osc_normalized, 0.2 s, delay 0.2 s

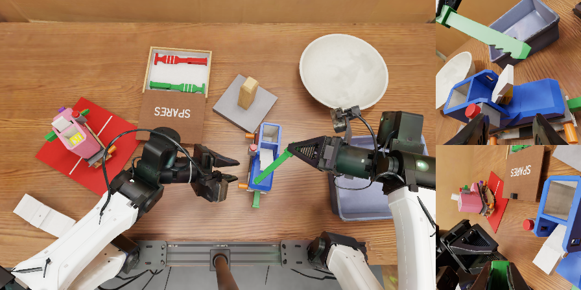R 223 -145 258, 34 82 -46, 6 -51 -86, 11. L 191 -19 192, 8 -94 -34, -82 13 -56, 30. Camera 55 23 816, 30 -1 -95, 0 -100 1

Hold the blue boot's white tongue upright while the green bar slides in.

[-0.010, -0.013, -0.016, 0.006, 0.044, -0.023, 1.00, -0.004, -0.006, -0.009, 0.001, -0.059, 0.014, 0.38]
